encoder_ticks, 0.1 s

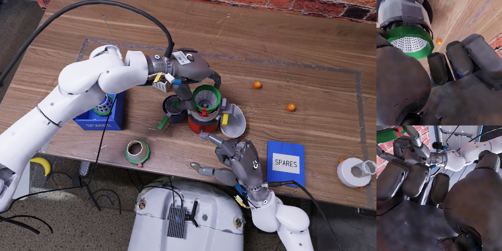R joints -65 -19 -13 -78 -70 64 -57, 359 0 206, 22 98 -4, -72 13 -68, 69, tips -60 -124 233, -59 -205 235, -20 -138 138, 3 -141 131, 16 -149 122. L joints 25 42 39 -101 32 -17 -34, 526 19 161, -9 -15 -98, 88 -48 -1, 77, tips -80 129 214, -82 220 214, -36 150 119, -14 155 117, 2 161 108. Camera 187 0 810, 36 6 -93, 17 -99 0
1305,1837,1901,1162,1254,2782,1401,69,-60,-124,233,-59,-205,235,-20,-138,138,3,-141,131,16,-149,122,2328,2531,2497,894,2413,1854,1666,77,-80,129,214,-82,220,214,-36,150,119,-14,155,117,2,161,108

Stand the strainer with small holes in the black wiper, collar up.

1305,1837,1901,1162,1254,2782,1401,73,-60,-125,233,-59,-204,235,-20,-138,138,3,-141,131,16,-149,122,2328,2531,2497,894,2413,1854,1667,33,-80,129,214,-82,220,214,-36,150,119,-14,155,117,2,161,108
